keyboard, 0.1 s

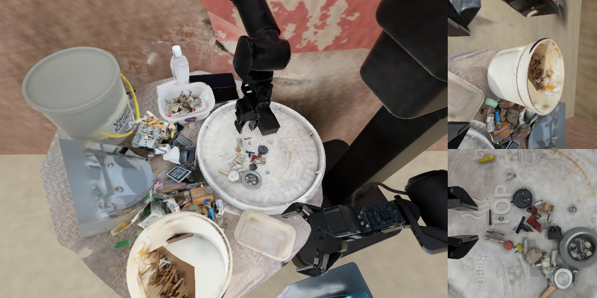R 76 721 513, -9 100 -2, -94 -9 -33, 36. L 137 600 113, -80 59 -12, -17 -4 99, 107. Camera 780, 0 86 51, 100 0 0

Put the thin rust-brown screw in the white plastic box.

R> d3 f1 s1
